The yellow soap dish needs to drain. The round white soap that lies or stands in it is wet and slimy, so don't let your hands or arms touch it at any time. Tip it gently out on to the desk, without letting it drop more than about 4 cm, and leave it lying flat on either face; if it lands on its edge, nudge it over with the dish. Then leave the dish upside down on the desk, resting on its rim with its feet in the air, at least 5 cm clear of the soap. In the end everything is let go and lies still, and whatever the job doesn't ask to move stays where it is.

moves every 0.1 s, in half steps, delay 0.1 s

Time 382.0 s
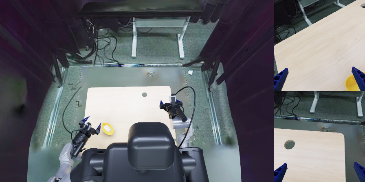C566 R559784355486558580599504515104e571749235 L417800317536542583585522452103e402721213

L504520394477524491500e475458494
L502514402479522491500e478462497
L500510412481518492500e484468498
L498506428483514494500e488474499
L500504447486510497500e490482500
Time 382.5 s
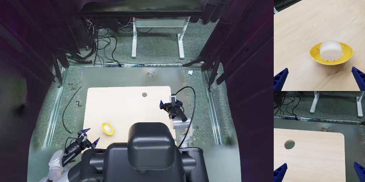C566 R559784355486558580599504515104e571749235 L418803292556551566575505433103e396711212

L499502469492506498500e494490501
L499502485e498498502
L499502496
hold
hold
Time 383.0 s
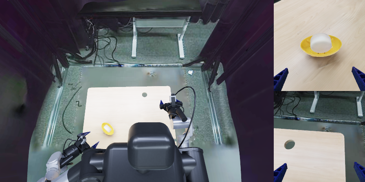C566 R559784355486558580599504515104e571749235 L418804287559553561572501431103e395710212

hold
L507530504500500498500
L515558507503498497500
L516556512
L517554516502498498500
L520554521503498497500
L520550519
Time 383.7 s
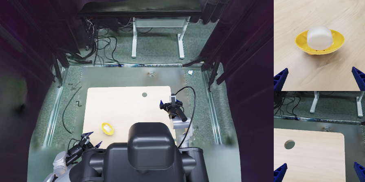C566 R559784355486558580599504515104e571749235 L422816289559551563573500431103e400721217

L509528512
L511520513502500498500
L513520515
L514520518
L511516513
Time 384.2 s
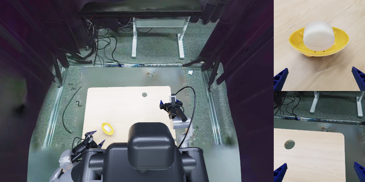C566 R559784355486558580599504515104e571749235 L425824292560549563573500432103e405729223

L512512511
L508510508
L508510510
L508510508
L508510508
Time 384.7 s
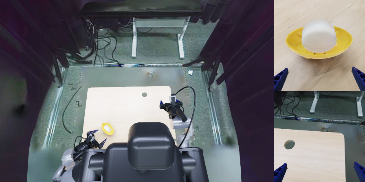C566 R559784355486558580599504515104e571749235 L428827295560549563573500432103e406732225

L507508506
L505504505
hold
hold
hold
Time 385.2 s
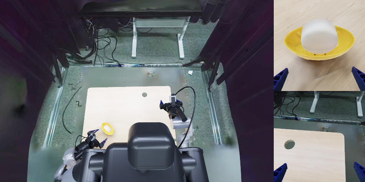C566 R559784355486558580599504515104e571749235 L428828296559549564573500432103e408734227

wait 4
L513510515502500498500
L528522529505498497500
L521514523
L514514518
L516518520
L521516523502500498500
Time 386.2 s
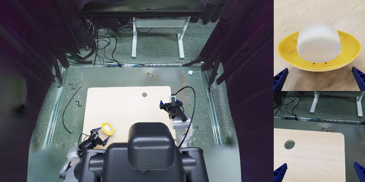C566 R559784355486558580599504515104e571749235 L434832301560547565574500432103e412738232

L509510514
L506508512
L508508512
L510508510
L506508510502500498500
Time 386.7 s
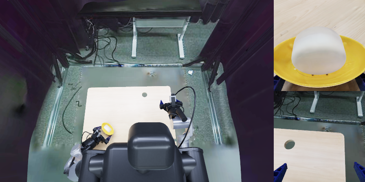C566 R559784355486558580599504515104e571749235 L437835305560546565574500432103e415741238

L506508508e515510526
L504508511
L506506510
L505504507
hold
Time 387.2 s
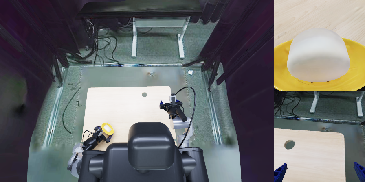C566 R559784355486558580599504515104e571749235 L439836307561545566573501432103e418743243

hold
hold
hold
L500500500500500500490
L500500500500500500490
L500500500500500500481
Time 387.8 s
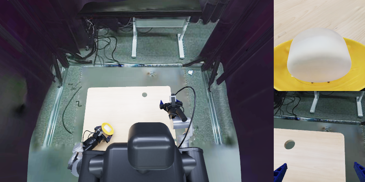C566 R559784355486558580599504515104e571749235 L439837307560545566573501432097e419743243

L500500500500500500481
L500500500500500500481
L500500500500500500481
L500500500500500500486
L500500500500500500490
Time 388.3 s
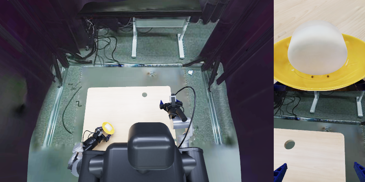C566 R559784355486558580599504515104e571749235 L439837307560545566573501432078e419743243

L500500500500500500490
L500500500500500500490
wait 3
L500494500497498503490
L500488500492496506490
L503486495490492508490
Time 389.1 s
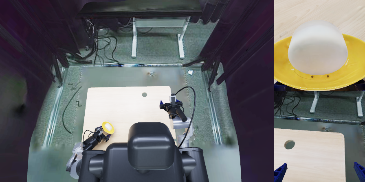C566 R559784355486558580599504515104e571749235 L438836307558548566575501433078e416741239

L507486497488490509490
L509488498485484513490
L508490500482480514490
L513490495481478512490
L511490496479476512490
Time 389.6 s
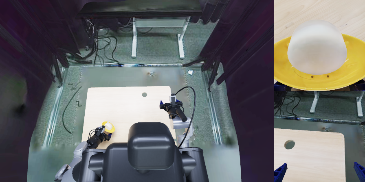C566 R559784355486558580599504515104e571749235 L438835307541564565584501446078e407733226

L513492497477474509490
L515492499480474508490
L516492502480474508490
L513492499478472507490
L512490503480470506490
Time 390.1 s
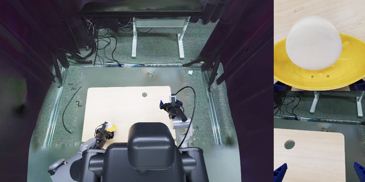C566 R559784355486558580599504515104e571749235 L439834306517580557596500471078e400727232

L512492503481470504490
L512494503479470501490
L511492505482470500490
L509492504482468500490
L509494504480468499490
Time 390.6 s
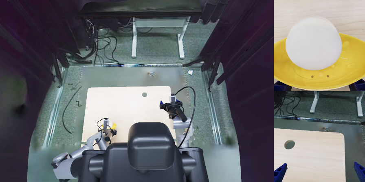C566 R559784355486558580599504515104e571749235 L440833305500591542600500500078e402730240

L508492508482468498490
L506492508482466496490
L503496505482466496490
L503496505483468494490
L503496503481468494490
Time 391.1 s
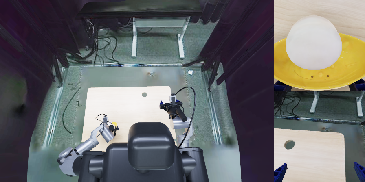C566 R559784355486558580599504515104e571749235 L443832304493597523595500530078e407735247

L503496505483466494490
L505496507484466490490
L503498503482466490490
L501496504484466490490
L503498503484466488490
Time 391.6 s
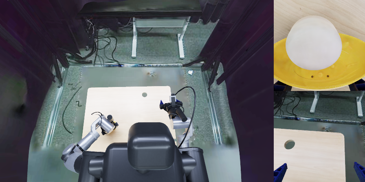C566 R559784355486558580599504515104e571749235 L445832303497600504582500558078e411737253

L502500502485466486490
L503498505485466486490
L502498502487468485490
L503500503488468483490
L502498500486468482490
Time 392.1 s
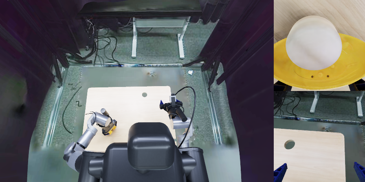C566 R559784355486558580599504515104e571749235 L447831303513599491561499579078e413738255

L502494500486468480490
L502492502488468479490
L502492500489470477490
L500492498489472475490
L500490498491472475490
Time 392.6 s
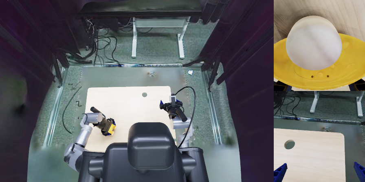C566 R559784355486558580599504515104e571749235 L449829303536592487537499593078e413738255

L498488498490474471490
L498488498491476469490
L496494501495484485490
L498500502499494496490
hold
